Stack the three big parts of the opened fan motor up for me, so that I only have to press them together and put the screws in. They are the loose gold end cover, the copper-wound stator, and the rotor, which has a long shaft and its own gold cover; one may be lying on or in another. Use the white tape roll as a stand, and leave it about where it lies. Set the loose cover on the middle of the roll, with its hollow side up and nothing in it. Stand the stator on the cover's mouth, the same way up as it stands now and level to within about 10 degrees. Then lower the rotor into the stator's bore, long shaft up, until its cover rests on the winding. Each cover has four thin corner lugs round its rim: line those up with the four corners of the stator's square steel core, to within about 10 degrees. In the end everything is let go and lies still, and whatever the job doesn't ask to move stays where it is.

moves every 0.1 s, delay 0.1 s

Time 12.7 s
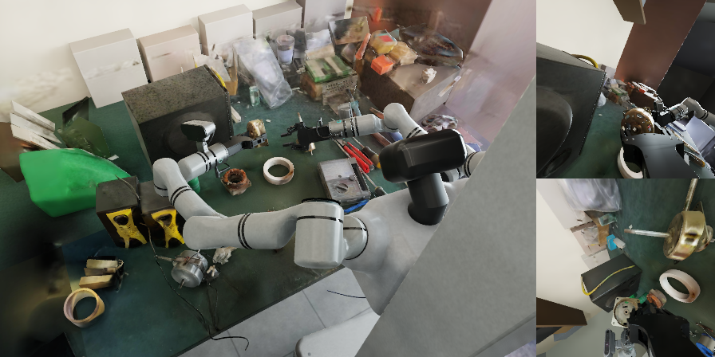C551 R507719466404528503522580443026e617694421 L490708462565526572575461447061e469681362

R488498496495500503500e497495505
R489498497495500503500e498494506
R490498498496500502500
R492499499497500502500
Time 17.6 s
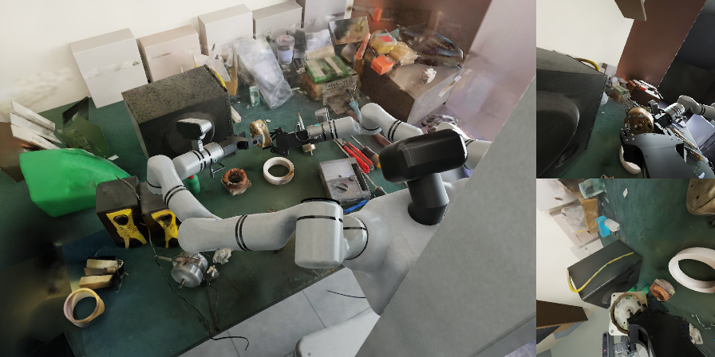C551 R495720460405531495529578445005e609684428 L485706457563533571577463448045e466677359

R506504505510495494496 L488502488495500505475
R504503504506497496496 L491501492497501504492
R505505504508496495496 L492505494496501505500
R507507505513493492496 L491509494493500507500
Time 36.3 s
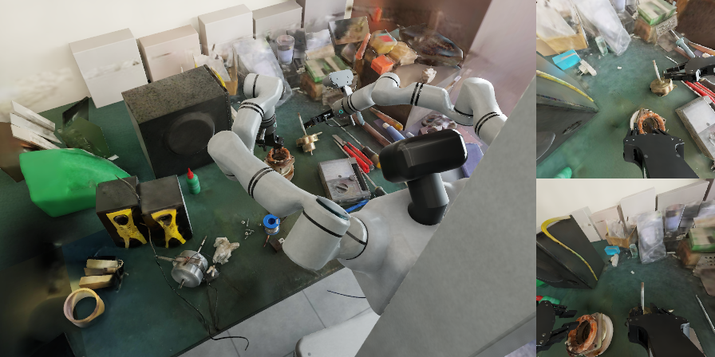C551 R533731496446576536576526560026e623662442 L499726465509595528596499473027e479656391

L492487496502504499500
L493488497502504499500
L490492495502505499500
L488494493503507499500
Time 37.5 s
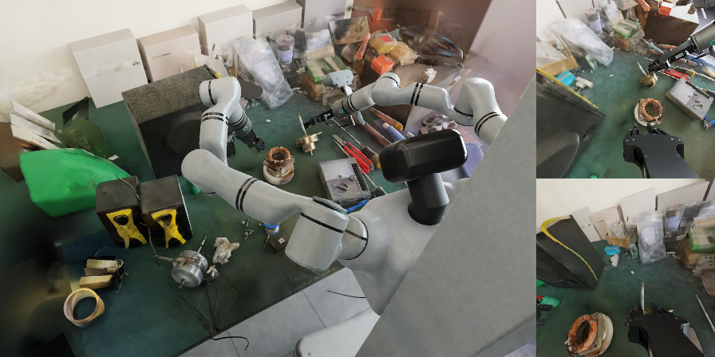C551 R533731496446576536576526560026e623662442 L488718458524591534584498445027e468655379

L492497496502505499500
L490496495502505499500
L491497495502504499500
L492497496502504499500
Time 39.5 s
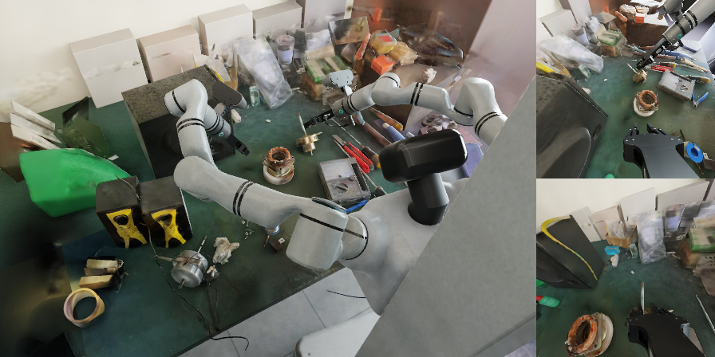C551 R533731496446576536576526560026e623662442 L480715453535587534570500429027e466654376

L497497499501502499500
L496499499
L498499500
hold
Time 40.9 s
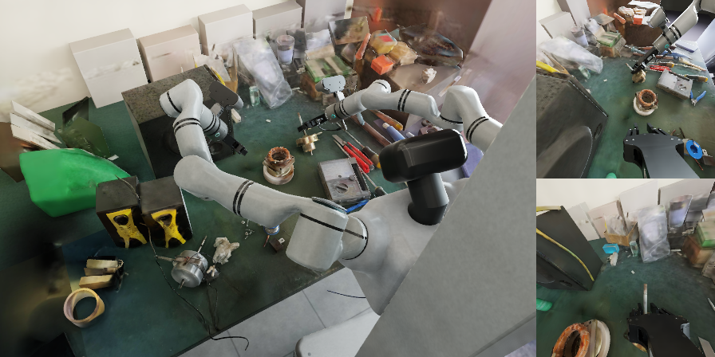C551 R528739499446576536576526560026e615666439 L478714453536587534569500428027e466654376

R498499500499500501474
R498499500499500501474
R499499500500500500485
R500500500500500500495
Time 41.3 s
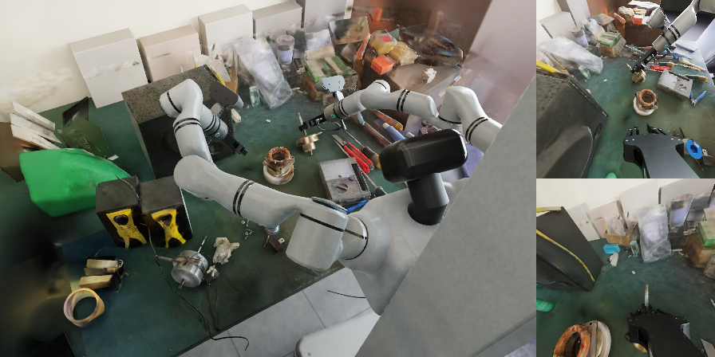C551 R527738499445576535576527560006e614667439 L478714453536587534569500428027e466654376

R500500500500500500495
R500499500500500500494
R499484499502498502494
R498468498505495505494
R495458496508493508495
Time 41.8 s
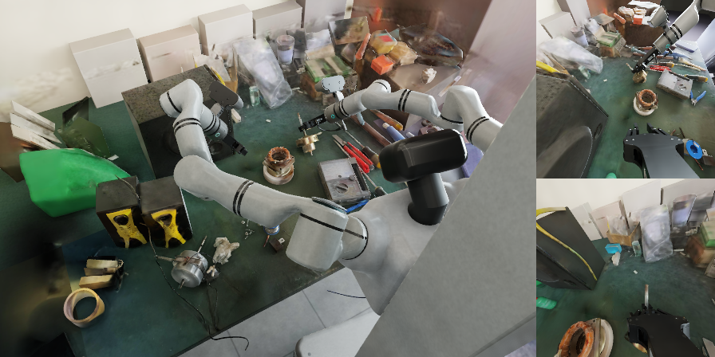C551 R526733497441573534572528564006e618666440 L479714453536587534569500427027e466654376

R494459492509493508494
R491460486510492509494
R490460486511491509494
R490461485510491509494
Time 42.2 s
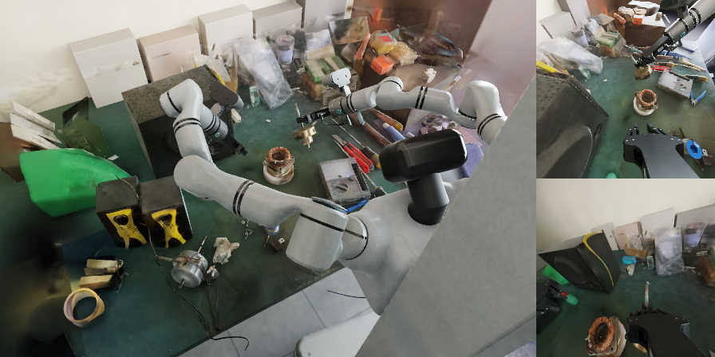C551 R522717490428560535559526577006e630665441 L479714453536587534569500427027e466654376

R488461484510491510494e518508497
R486463482511490512494e516513495
R486468479511489512494
R485476477511489511494
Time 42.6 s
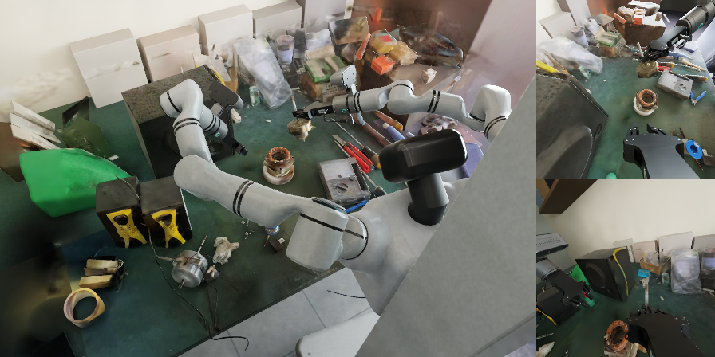C551 R517706482417546531544522587006e635668440 L479714453536587534569500427027e466654376

R485479478511490512494
R485488477510489512494
R484493476509489512494
R492492491504496508495e499519492
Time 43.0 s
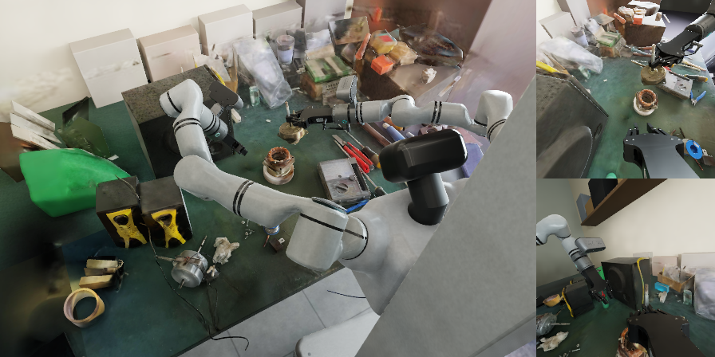C551 R511703471407529522527511596006e638673437 L479714453536587534569500427027e466654376

R492492493504496508495e495548476
R491500487503494508495
R490506481499493507494
R492499488499496506495
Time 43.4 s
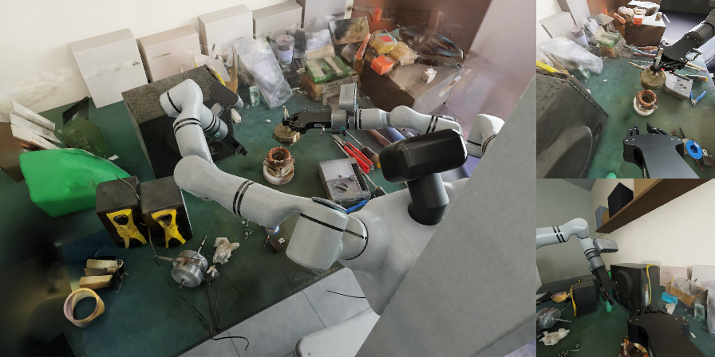C551 R508702468403519517518505598006e635685430 L479714453536587534569500427027e466654376

R494500492501497505495
R496501493502497505495
R496502494501497505494
R496502493501497504494
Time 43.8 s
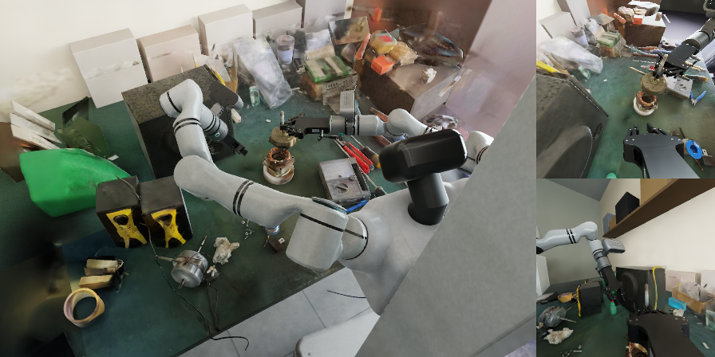C551 R507703465402514513513502599006e631693424 L479714453536587534569500427027e466654376

R496501494501497504494
R496500494502497504494
R497499497500498503495
R498497498
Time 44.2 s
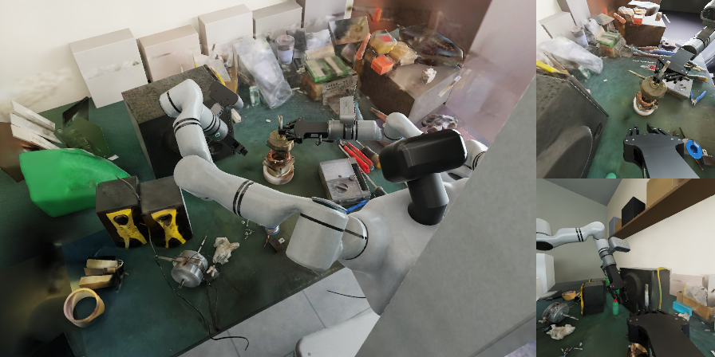C551 R505705463401510510510500600006e628695421 L479714453536587534569500427027e466654376

R499495500
R499494500
R499495500
R499495500
R499495500
R499495500
R499495500
R499495500
R499496501
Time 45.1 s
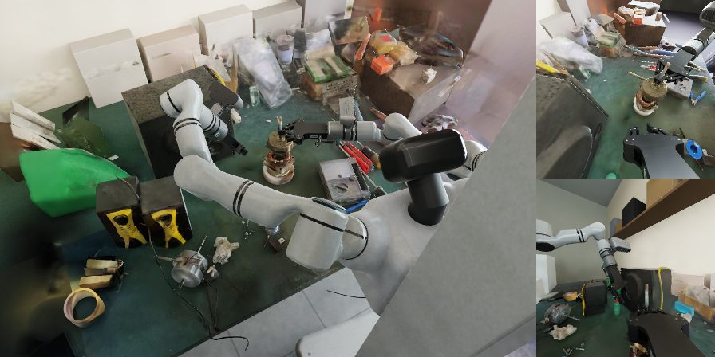C551 R505705463401509509509500600006e627696421 L479714453536587534569500427027e466654376

R500497501
hold
hold
hold
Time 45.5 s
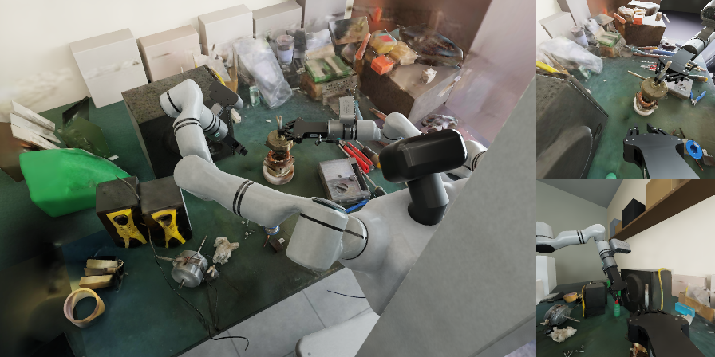C551 R505704463401509509509500600006e627696420 L479714453536587534569500427027e466654376

hold
R501511500
R501519500
R500517498
R499510497
R499510498
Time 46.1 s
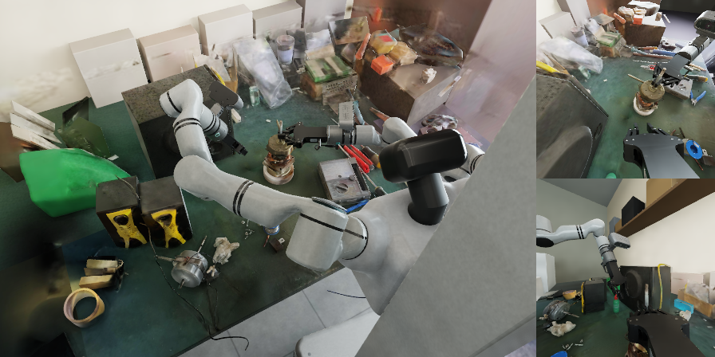C551 R505710463401509510510500600006e625697419 L479714453536587534569500427027e466654376

R499512499
R499510498
R499506498
R499505497e500497504
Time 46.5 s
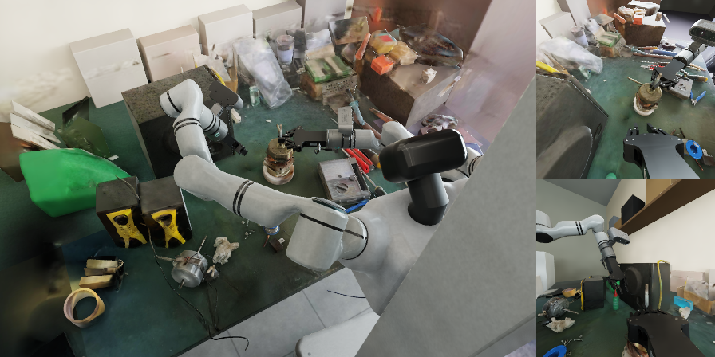C551 R506714464401509510510500599006e623698418 L479714453536587534569500427027e466654376

R499506497e500497504
R500508500
R500505501
R499502498
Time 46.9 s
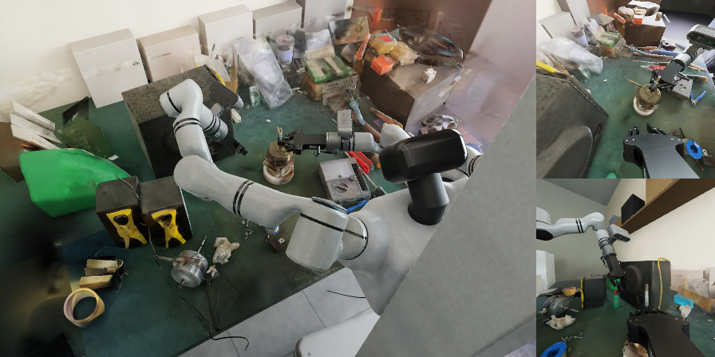C551 R506717463401509510510500599006e623697418 L479714453536587534569500427027e466654376

R499502498
R499502498
R499500498
R499500498e501497504
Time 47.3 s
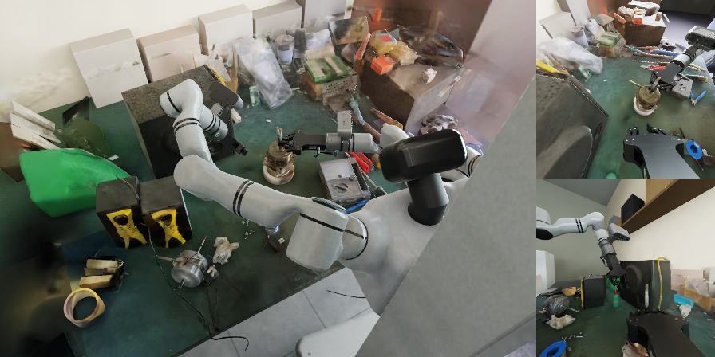C551 R506717463401509510510500600006e623697418 L479714453536587534569500427027e466654376

R499500498
hold
hold
hold
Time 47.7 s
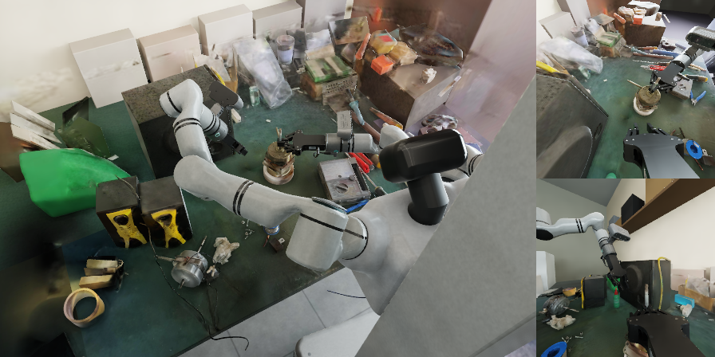C551 R505717463401509510510500600007e623697419 L479714453536587534569500427027e466654376

hold
R500501499501500501522
R500501499500500501522
R500501499499500500518
R500503499500500499505
R501504500
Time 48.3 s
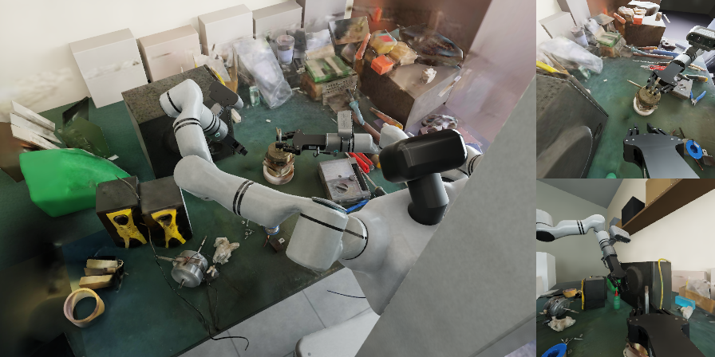C551 R505716463401507509509500600027e624697419 L479714453536587534569500427027e466654376

R501505501
R501504501
R515490499
R528477498
R538473501
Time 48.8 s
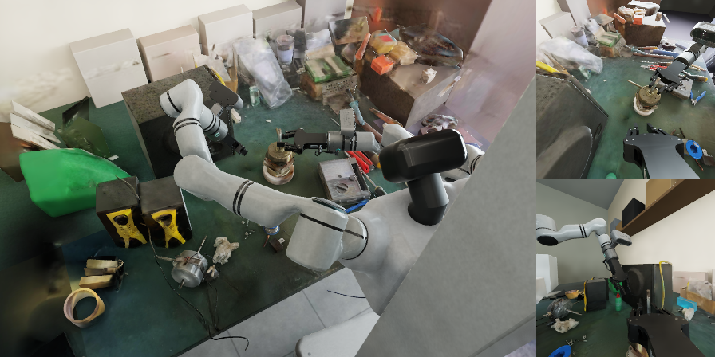C551 R511708461401507508508501600028e631696419 L479714453536587534569500427027e466654376

R539475503
R524487503
R510501505
R502506501
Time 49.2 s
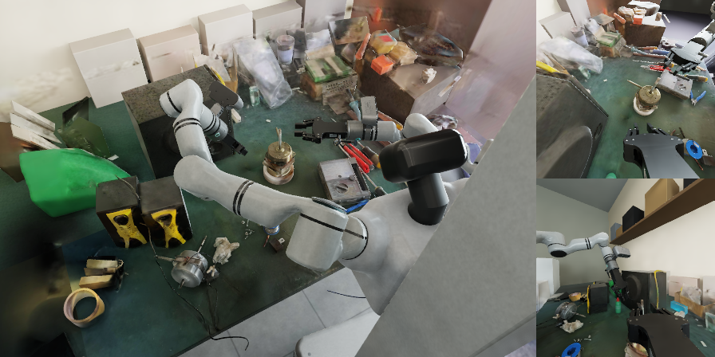C551 R519702461401507509509500600028e642694420 L479714453536587534569500427027e466654376

R501504501
R501504501
R501504501
R501504501
R501504501
R501503502
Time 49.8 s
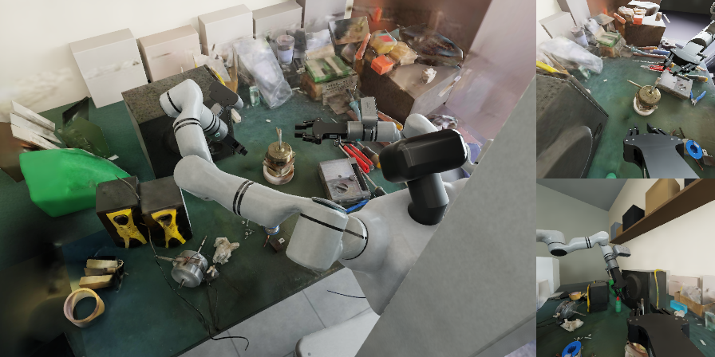C551 R519703461401508509509500600028e642694420 L479714453536587534569500427027e466654376

R501502501
hold
hold
hold
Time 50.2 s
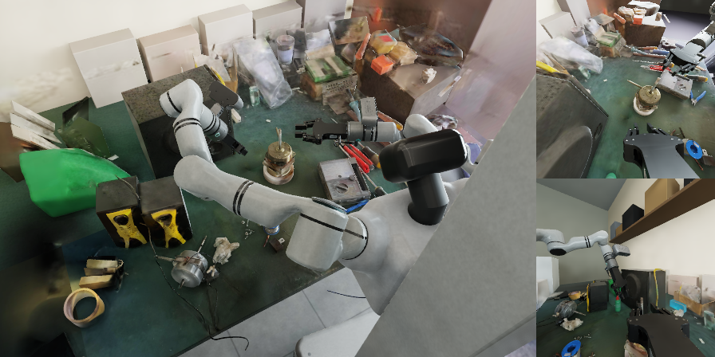C551 R519703461401508509510500600028e642694420 L479714453536587534569500427027e466654376

hold
hold
hold
hold
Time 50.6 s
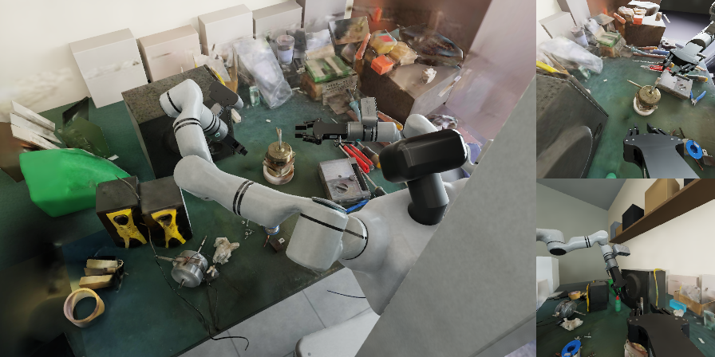C551 R519703461401508510510500600028e642694420 L479714453536587534569500427027e466654376

hold
hold
hold
hold
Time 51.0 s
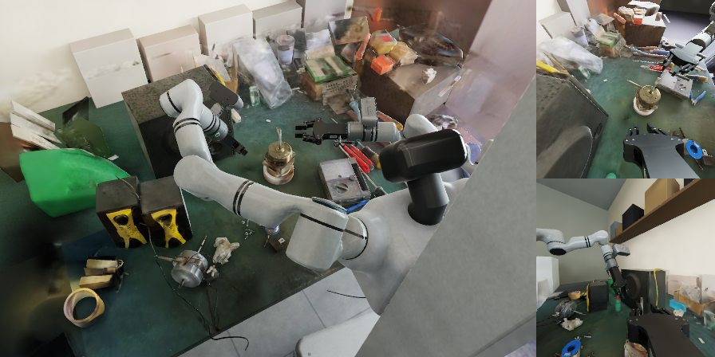C551 R519703461401508510510500600028e642694420 L479714453536587534569500427027e466654376

hold
hold
hold
hold
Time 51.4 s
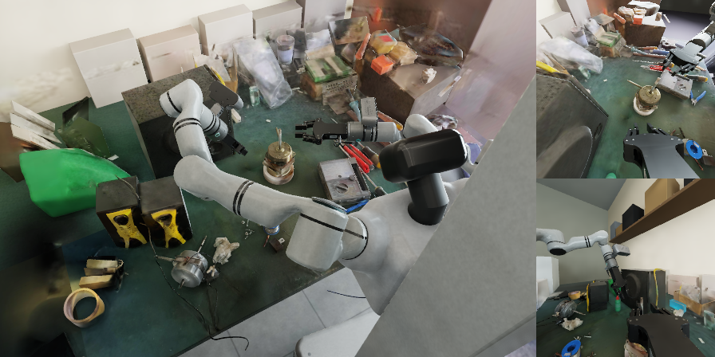C551 R519703461401508510510500600028e642694420 L479714453536587534569500427027e466654376

done
